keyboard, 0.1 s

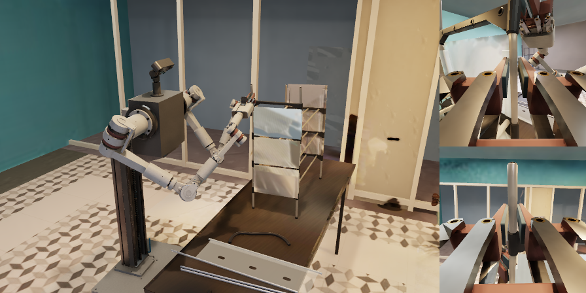R 166 440 1975, 37 -31 88, 92 -5 -40, 12. L 176 545 2010, 9 -15 -99, -99 5 -10, 13. Camera 1114, 0 34 94, 100 0 0

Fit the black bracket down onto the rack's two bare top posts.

R> d1 w1 k2 j1 x12 L> x13
